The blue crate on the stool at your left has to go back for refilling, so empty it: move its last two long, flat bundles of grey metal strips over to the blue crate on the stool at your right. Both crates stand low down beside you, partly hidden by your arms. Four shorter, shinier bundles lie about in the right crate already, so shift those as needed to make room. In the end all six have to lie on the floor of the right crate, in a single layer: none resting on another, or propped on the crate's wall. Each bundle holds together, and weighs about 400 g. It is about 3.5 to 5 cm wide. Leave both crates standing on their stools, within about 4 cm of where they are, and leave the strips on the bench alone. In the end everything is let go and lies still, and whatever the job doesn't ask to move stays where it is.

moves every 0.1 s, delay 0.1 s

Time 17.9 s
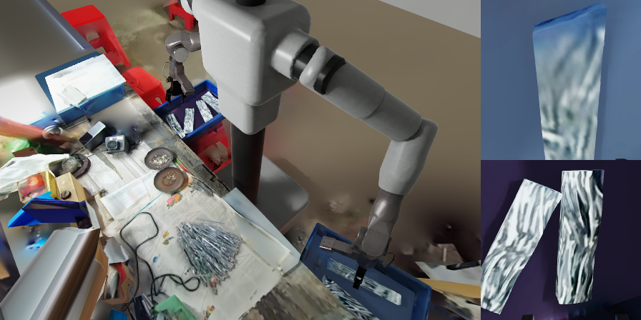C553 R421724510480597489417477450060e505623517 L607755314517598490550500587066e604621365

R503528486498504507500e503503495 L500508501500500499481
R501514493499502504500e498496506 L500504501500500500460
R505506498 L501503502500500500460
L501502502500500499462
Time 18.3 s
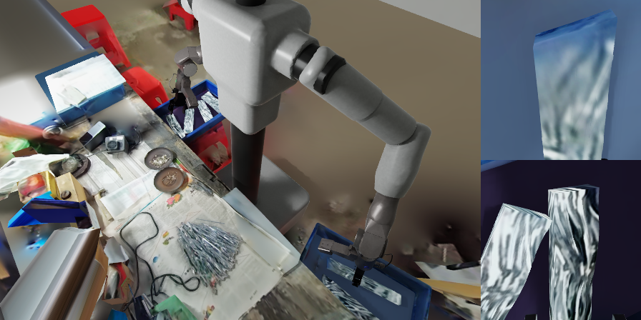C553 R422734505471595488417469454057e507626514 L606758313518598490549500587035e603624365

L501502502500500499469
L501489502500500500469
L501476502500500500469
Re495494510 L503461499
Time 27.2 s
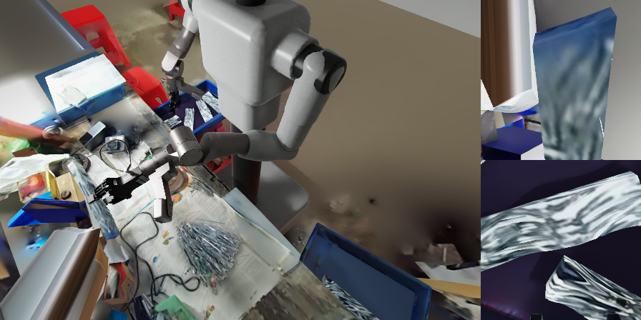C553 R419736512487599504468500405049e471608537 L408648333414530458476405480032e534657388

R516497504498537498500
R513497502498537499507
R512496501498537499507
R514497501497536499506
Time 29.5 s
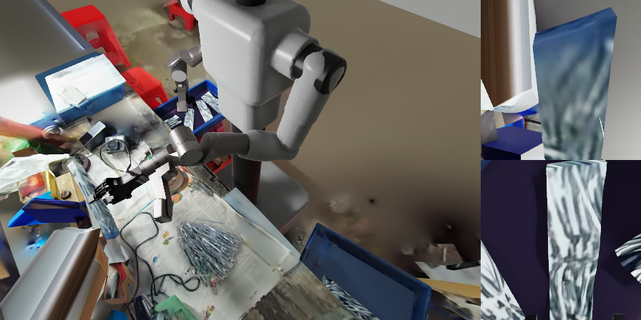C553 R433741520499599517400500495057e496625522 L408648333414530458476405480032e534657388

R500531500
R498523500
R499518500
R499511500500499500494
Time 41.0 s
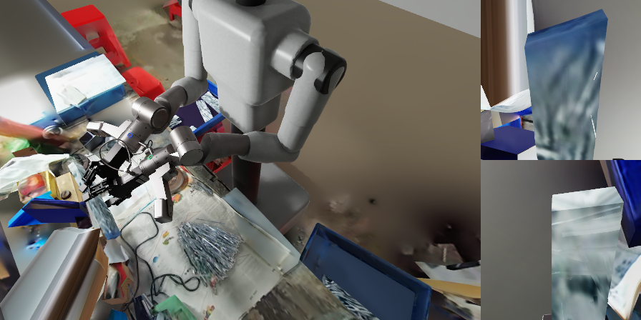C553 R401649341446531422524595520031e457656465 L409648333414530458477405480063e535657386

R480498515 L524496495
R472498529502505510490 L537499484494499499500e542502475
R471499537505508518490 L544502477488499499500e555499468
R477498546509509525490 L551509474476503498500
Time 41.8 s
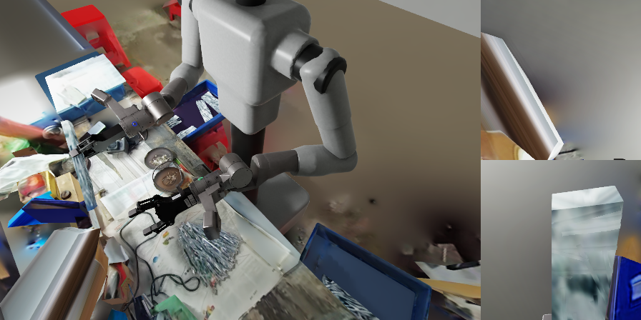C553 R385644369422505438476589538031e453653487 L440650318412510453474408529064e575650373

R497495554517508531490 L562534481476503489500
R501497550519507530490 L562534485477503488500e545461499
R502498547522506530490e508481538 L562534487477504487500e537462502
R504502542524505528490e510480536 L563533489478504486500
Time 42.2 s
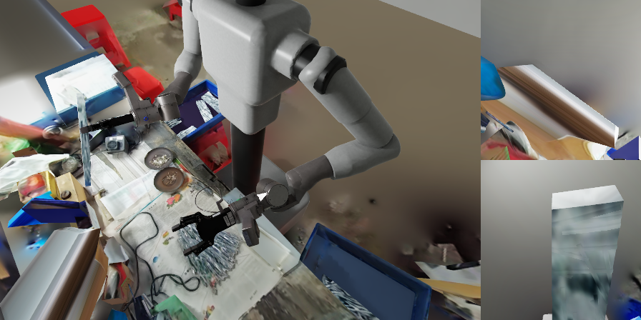C553 R384641390419482445446557562031e454647503 L464662312411505455465429561064e595635371

R504506540525505526490 L563532490478505485500
R505509536527504525490 L563530494479507484500
R505510533529504524490 L563530494479507483500
R507513531529504523490e506475527 L562528496480508482500
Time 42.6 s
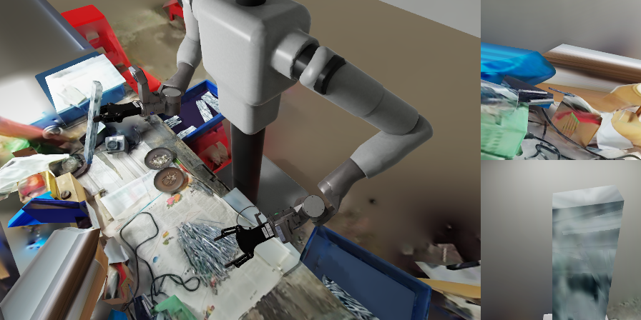C553 R386642405424472441437505578031e457638517 L489674310409511461460461583064e606620371

R508515529529503523490e508475525 L562528496481508482500
R508521530530504521490 L562526497482509481500
R508524531531504520490 L562526498484510481500
R512527531531502520490 L561524498486510481500e507480502
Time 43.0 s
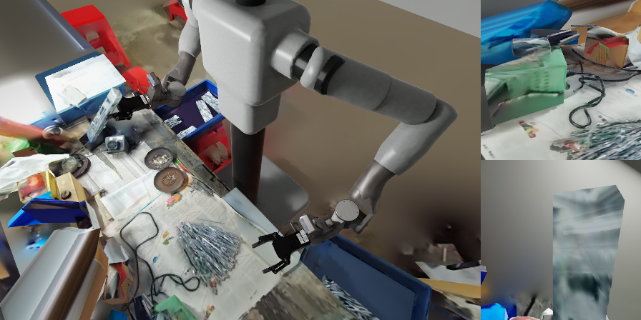C553 R390649416430476433449451571031e459627526 L515687310409527468466496594064e611609370

R513530532532502519490 L562524497486510480500e505484506
R515536535533501518490e506471517 L561521496487510480500
R517538537532500517490e508472515 L560521496489510480500
R518543544533500515490 L559521496491510480500
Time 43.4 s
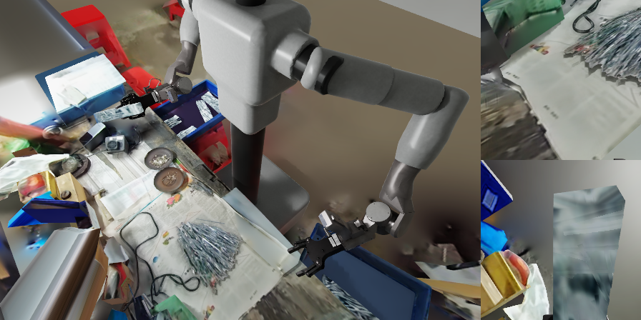C553 R396662428433490426471412538031e459615534 L541698310416549475484522596064e614602372

R521544547533498515490 L558522495492510479500e501497506
R523544549532496513490 L557523494493511478500e501502507
R523543551530496511490 L556522491494510478500
R524541553528495509490 L553524488494512476500
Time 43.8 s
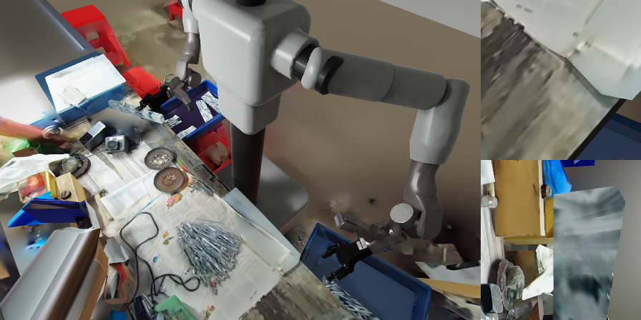C553 R404680447435512425491401491031e459605538 L567710310434573480508533594064e614599374

R525539554526494508490 L551527486495514474500e498504490
R525537555525492507490 L539528482495516473500e496509486
R525536556525492505490 L527528476494517473500
R526534558525491504490 L511524479495518477500
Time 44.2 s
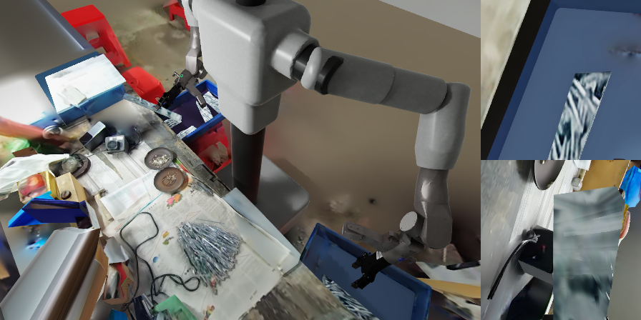C553 R414695469439533428506411455031e458598539 L591723305467593484541529586064e614600370

R527532558524490502490 L502520486497518482500
R527531559523489501490 L496513491498514488500e495507486
R527529560523488500490e491492499 L493508493499510493500e496507492
R526527562524488498490 L491504496500505498500
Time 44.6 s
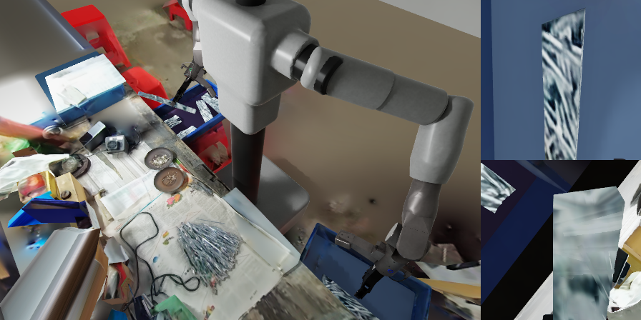C553 R424708492447554435518432429031e455593540 L596730300490598483564520574064e612602363

R525525563524487497490 L491501498
R521523564524484495490 L492500500
R517522566526482494490 L492500500
R503520560528479495490e448498481 L492500500
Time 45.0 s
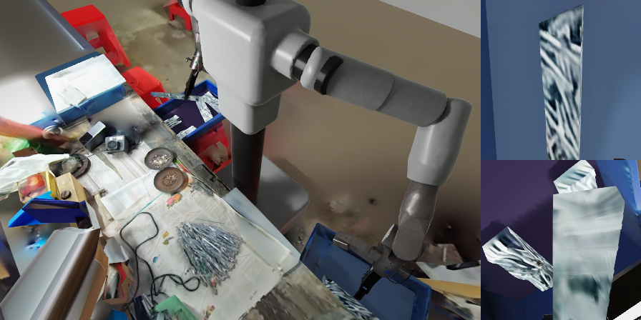C553 R433719517462577449531459414031e447590538 L595731299491598483566519573064e611603362

R492520554528476494490e443501475 L494500500
R479521532525476497490 L497500500
R471521514521479500490
R474516500513485501490
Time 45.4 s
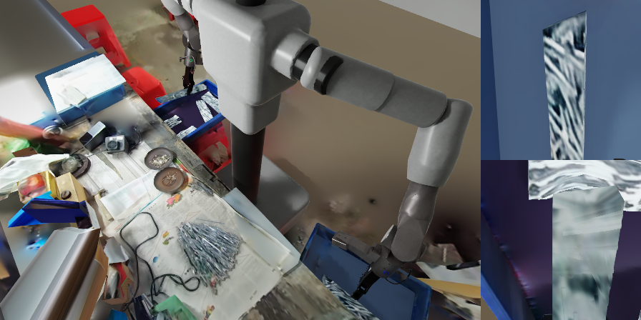C553 R430728536479594474557490418031e431590531 L594731299490598484567519572064e611603362

R476510497508490503490
R487505498504495502490 Le500503504
R495501498e494501496 Le500503504
Re494501496
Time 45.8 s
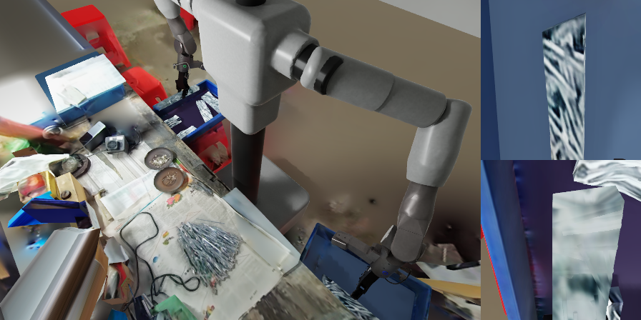C553 R423732536479596481567500425031e427591529 L594731299490598484567519572064e611603362

R498500501
R496500501
R498499502
R500499503
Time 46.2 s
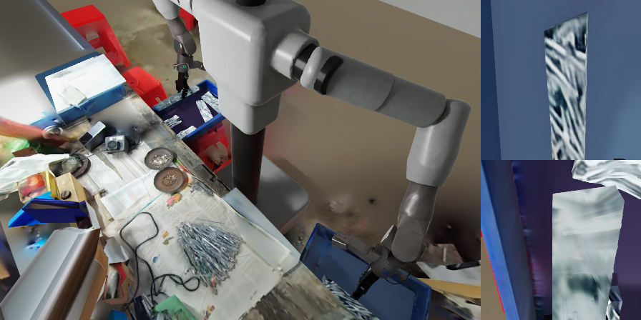C553 R423732535479596481567500426031e426591528 L594731299490598484567519572064e611604362

R501500502
hold
hold
hold
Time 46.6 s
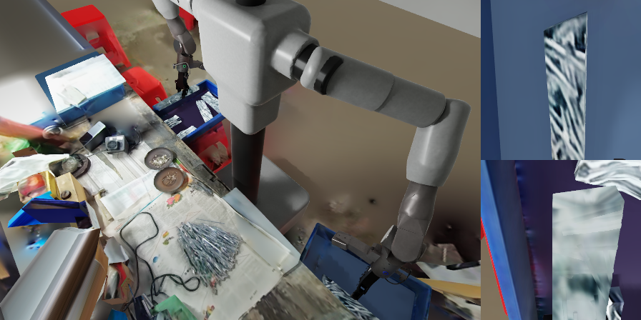C553 R423732536480596481567500426031e427591528 L594731299490598484567519572064e611604362

hold
R500510500 L501511496499499497500
R500521500 L501523492498499494500
R494529496 L499535489497499492500
R488533492 L499541486497499491500
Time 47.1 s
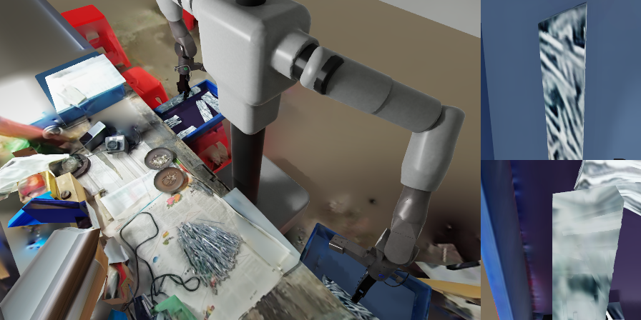C553 R424737537481597482568499426031e431595531 L595737297496598481567516572064e609609360

R478524483 L497542488499499491500
R470514475 L495539490501499492500
R474513478 L494530493502499493500
R482518484 L495523495503499495500
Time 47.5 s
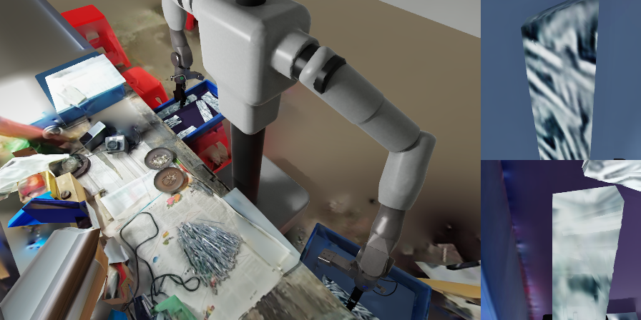C553 R417746531481596482567500426031e438603532 L595753293509598481568507573064e600623356

R492519492 L496514497502500498490
R495517496 L497507499500500499490
R497512499 L499504500500500500460
R498508499 L500503501500500500460
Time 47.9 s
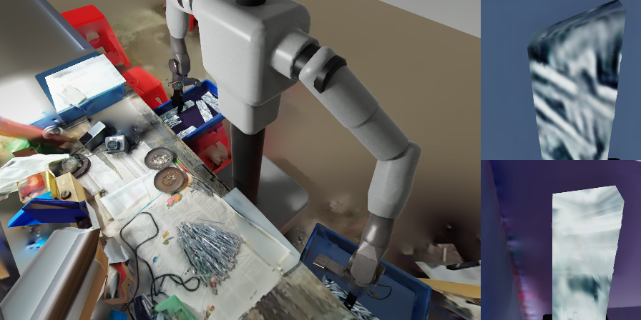C553 R415753528480596481567500426031e441610531 L594758292513598483568504573050e595629354

R498504499500501500514 L501501500500500500460
R499502499500501500508 L500501500500500500463
R499500499500500500506 L503487503500500500463
L506474506500500499463
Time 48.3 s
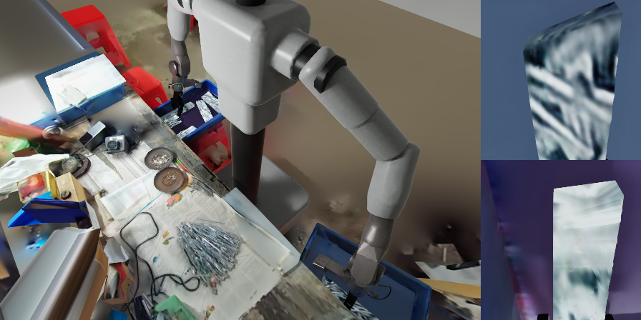C553 R414755528480596481567500425039e442612531 L594757293512598484568504574038e596627354

R500491500 L515461509
R500481500 L520455513501501498490
R501472501 L520463514502501497490
R503468502 L515474510
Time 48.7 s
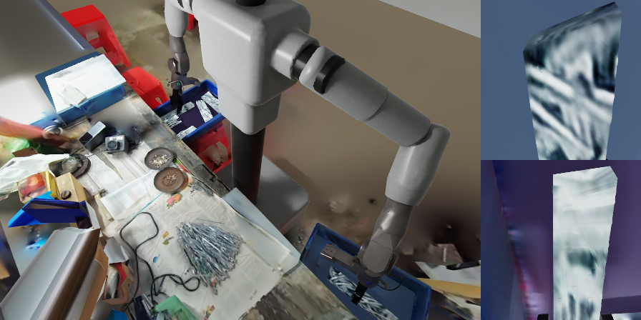C553 R413750527479596481566500425038e439607531 L599743297514598485567502574038e605615356

R504474502 L507487505
R505482502 L503495500e501492496
R504491501 L499499498e499496495
R502497501
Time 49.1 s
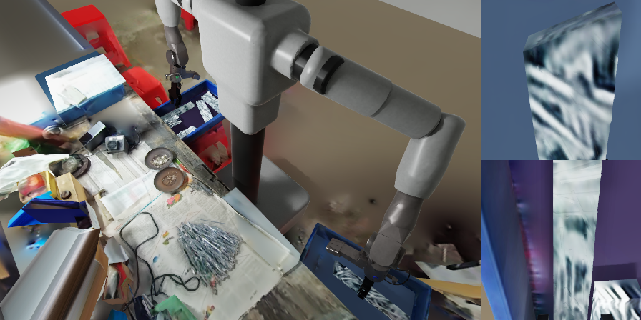C553 R414741528480596481567500425038e432597531 L602738299515598485568501574038e608608356

hold
hold
hold
R499493494502502493500 L499491503502494503490
R498486487503504486500 L497482507503488506490
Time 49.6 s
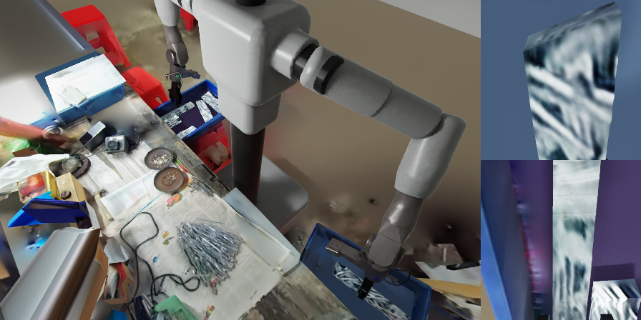C553 R415740528482597482566499425038e430595529 L602738299514598486566501575038e608607357

R500474468502508479500 L490464506504480510490
R509467456502512474500 L483450507506474513490
R512466444498515475500 L472445501507473514490
R512469440495519479500 L464446498507474513490
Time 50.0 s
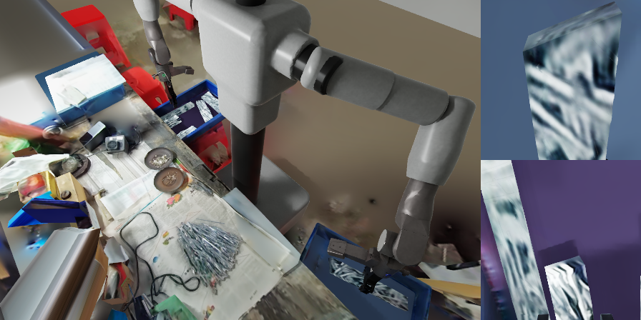C553 R417729514511598485548482414038e415585519 L596723303501600498539501592038e612602362

R512471438492521482505 L453453493507478510490e501508512
R511471439490522483505 L447460491508480508490e497510498
R510471439489524483505 L437467490509481507490
R508471439488526483500 L437471491510484504490
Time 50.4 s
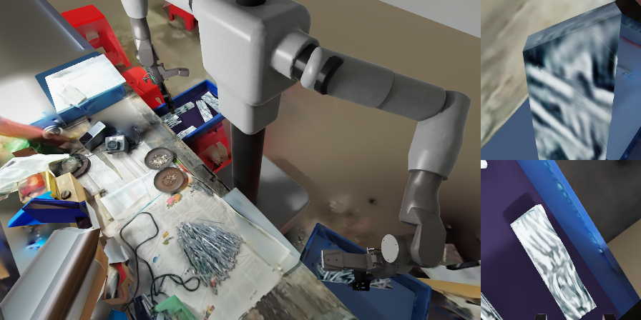C553 R423717489530589467510462408043e410579512 L577705302487599510506491599038e612602364

R505471440486527483500 L434476496512486503490
R502471441485528483500 L433480501514486503490e484490453
R499472444485529483500 L433482506516487504490e481487453
R497472446484529483500 L440485509517487503490
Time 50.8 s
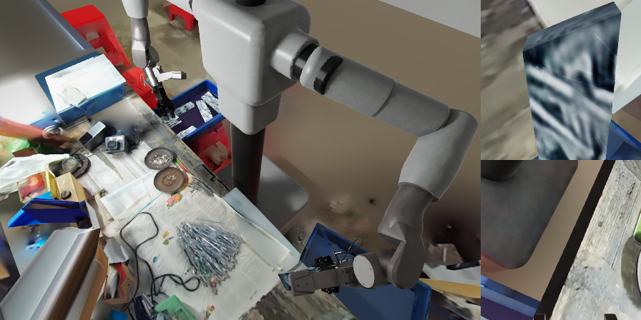C553 R424705464531572438462449423044e411579514 L550696302478594525483471594038e606602349

R495472450483528483500 L439485511518485507490
R493471452482528483500 L437482511518484510490
R491471454482528482506 L438480509517481514490e488507487
R490470456482527482506 L437478508516479517490e493516498
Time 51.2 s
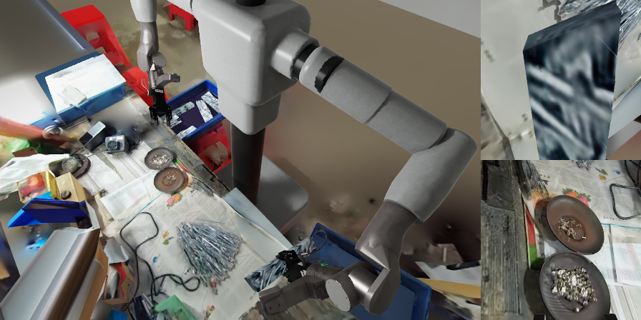C553 R421693444514548413423450460045e417586520 L524689308459581542467444576038e599604339

R487469458482526481505 L440478506514478518490
R486468459481526481500 L436476505513476521490
R483468459480526480500 L432473502511475523490
R482467459480525479500 L431471498509475523490e479562542
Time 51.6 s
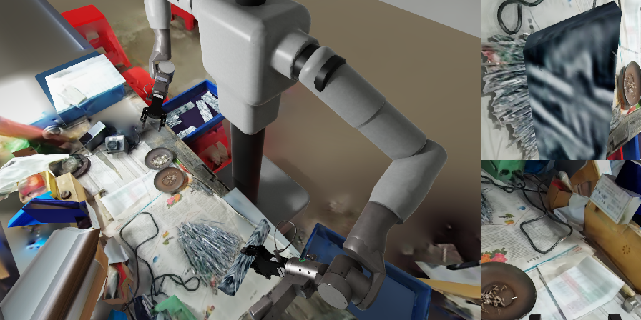C553 R415681428487524404405470505050e427596527 L500681310428559536462422550038e596619346

R481467459480523478500 L431470495508476523490e473552540
R480467458480521477500 L434473494506476520490
R479468456479519475505 L433474495506476518490
R479468454479518474505e529548489 L432471495506477517490e463532531
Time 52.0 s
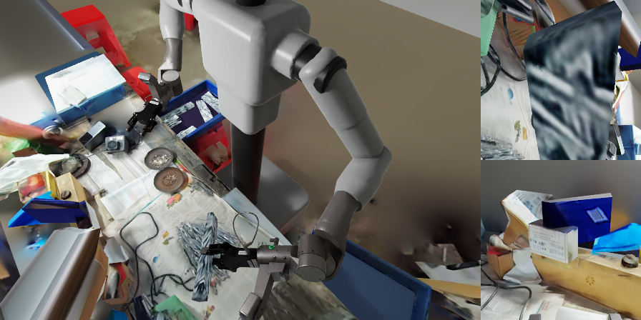C553 R406670412460507409409509541051e438611529 L474673307406534510470409529038e584642363

R480468451479515473505e527550482 L432471498507479514490e462525525
R479467449479513471500 L433474503508481511490
R482469447480510470500 L432471507509481510490
R486469445480507470500 L432469509509481509490
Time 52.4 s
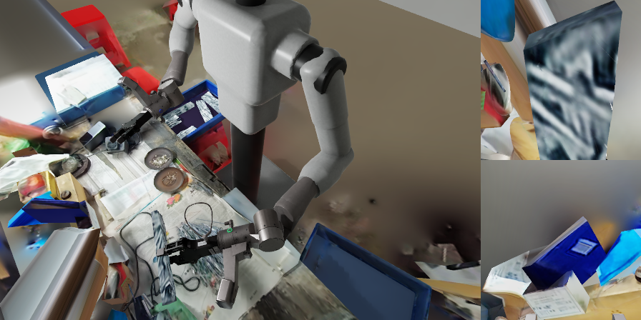C553 R398660393443505418434557549057e447630521 L448665305404520481477403511038e567653376

R496470446482505469500 L434467519510484506490
R504471448483504468500e520542449 L436467526510486504490e450505514
R511473452484504467505e525538445 L443467537509490502490e460501509
R512475456485506466505 L450472548509494499490
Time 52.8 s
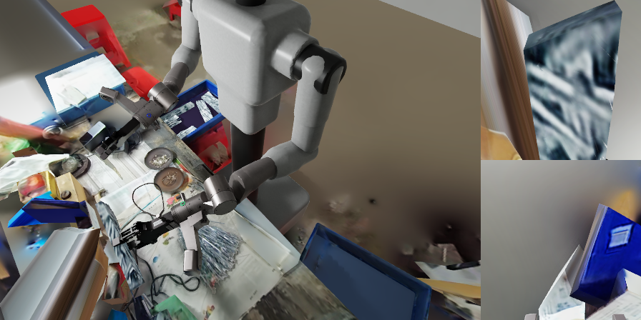C553 R398652372441515421474589536058e453646503 L424657311411522460480402492039e546657386

R512479463488505470505 L461476549507497499490
R511482468490504475500 L470477546505499500490e481498502
R508487478493503482500 L482483534504500500490e493500490
R507491483495502487500 L487485525502501500490
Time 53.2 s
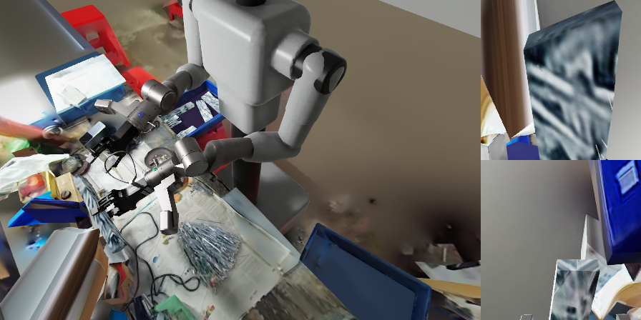C553 R403646359445527421515596523063e460655483 L411651329415530457476405481039e535657390

R504496491498501493500e507503484 L493490512
R501497497 L496491505e499500495
R499500500 L498494500e501501494
L498494500
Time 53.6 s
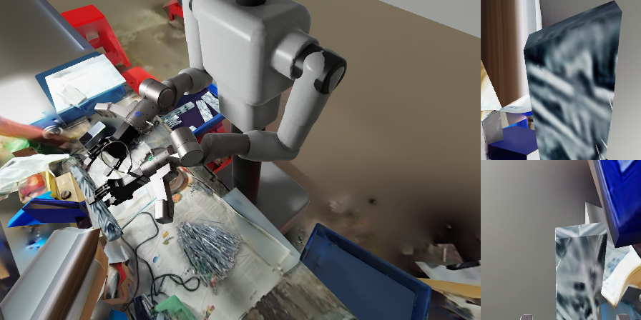C553 R404644356446530421524595520063e462656477 L409650333415532458475405479039e534657388

L498494501
L498494501
L499495501
L499497500
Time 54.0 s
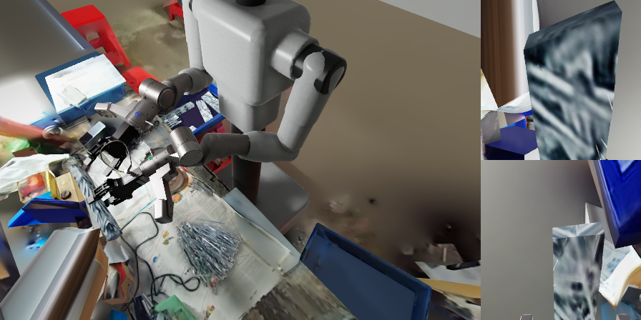C553 R404644356446530421524595520063e462656477 L409649333415531458476405480039e534657387

L500499500
hold
hold
R500502489
R501504477
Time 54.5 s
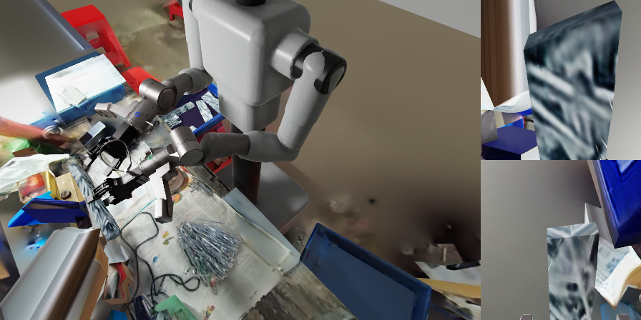C553 R404645355446530421524595520063e462656476 L408648333414530458476405480039e534657387

R499504469
R496505467
R492505474e482498480
R491503481e480497487
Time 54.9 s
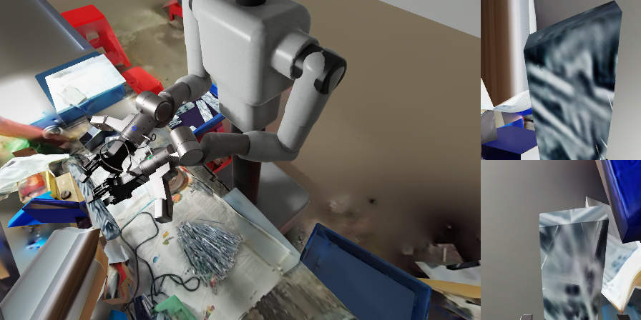C553 R403648344446530421524595520063e460657467 L408648333414530458476405480039e534657387

R493500490500500502460
R498499496500500501460
R500499499500500500460
R500499500500500500463
